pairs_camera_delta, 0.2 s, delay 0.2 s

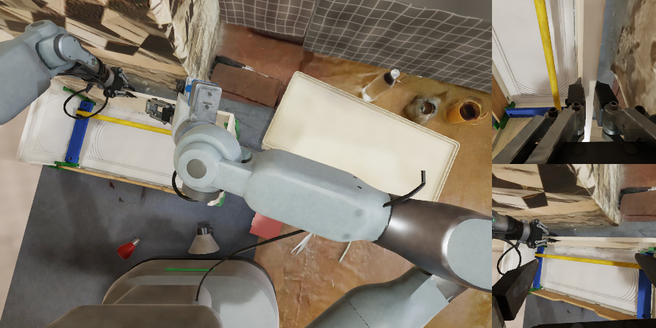R -157 -140 635, -35 -44 83, 90 8 42, 101. L -361 -224 895, 25 13 96, 22 -97 8, 9. Camera 1137, -2 -9 -100

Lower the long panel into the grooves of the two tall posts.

R: position x=+0 y=+0 z=+0 rotation rx=+0.1 ry=-0.1 rz=+0.0 grip=+1 | L: position x=-1 y=+0 z=+11 rotation rx=-0.1 ry=+0.1 rz=-0.3 grip=-9
